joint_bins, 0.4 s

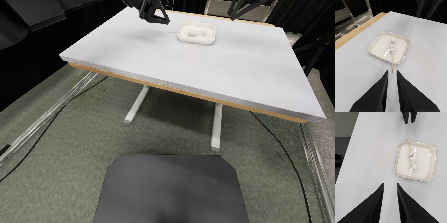R joints -107 36 105 -63 -109 63 66, 632 -166 105, 1 48 -88, 100 -4 0, 29. L joints 91 -26 -91 55 92 -50 -36, 701 37 63, 14 -81 -57, -98 -18 2, 19. Torso joints 300. Base. Camera 219 24 226, 51 0 -86, 2 -100 1

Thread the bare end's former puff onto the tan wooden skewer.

128 128 128 128 128 128 128 77 130 127 128 130 129 128 128 50 128 128 128 128
